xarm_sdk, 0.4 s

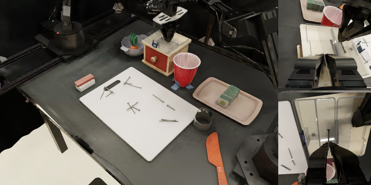R 184 52 128, -1 5 -100, 100 -8 -1, 2. L 243 97 124, -42 -70 -58, -90 25 35, 0. Camera -473 -381 619, 52 47 -71, 67 -75 0
right.set_servo_cartesian([184.0, 52.0, 128.2, -179.4, -3.0, 85.1])
right.set_gripper_position(27)
left.set_servo_cartesian([243.2, 97.0, 123.8, 148.6, -47.3, -81.3])
left.set_gripper_position(0)

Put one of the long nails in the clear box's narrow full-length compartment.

right.set_servo_cartesian([182.0, 52.1, 131.9, -179.4, -3.3, 85.2])
right.set_gripper_position(0)
left.set_servo_cartesian([239.3, 99.8, 116.1, 148.3, -46.3, -82.0])
